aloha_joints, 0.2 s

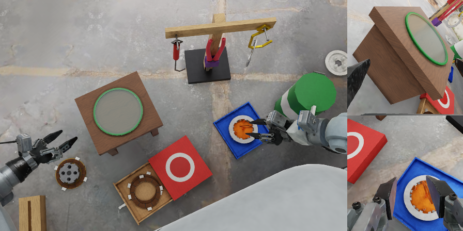R joints -66 11 -39 99 47 18 -3, 225 -285 145, 44 52 -73, 70 -71 -8, 39. L joints 58 -58 -32 -57 -20 23 81, 425 242 201, 33 -88 -35, -57 -48 66, 101. Camera 123 30 1200, 22 -10 -97, -40 -92 0
[1.018, -1.016, -0.556, -0.997, -0.347, 0.399, 1.405, 0.99, -1.156, 0.188, -0.687, 1.731, 0.820, 0.317, -0.046, 0.38]

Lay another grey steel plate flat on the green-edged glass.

[1.018, -1.016, -0.556, -0.997, -0.347, 0.399, 1.405, 1.00, -1.170, 0.225, -0.689, 1.734, 0.778, 0.284, 0.024, 0.40]
